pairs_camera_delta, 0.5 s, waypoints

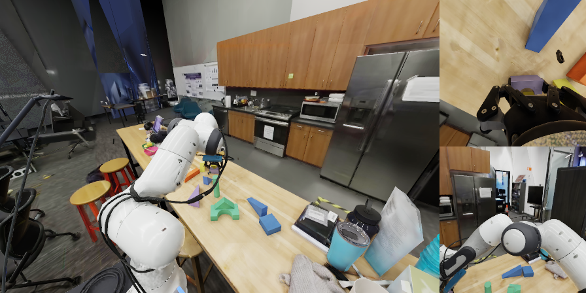R -41 193 1144, 3 91 41, -98 -4 17, 73. Camera 688, -5 -90 -44

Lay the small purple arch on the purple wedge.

position x=-2 y=-43 z=-26 rotation rx=+1.5 ry=+0.3 rz=-1.1 grip=-41
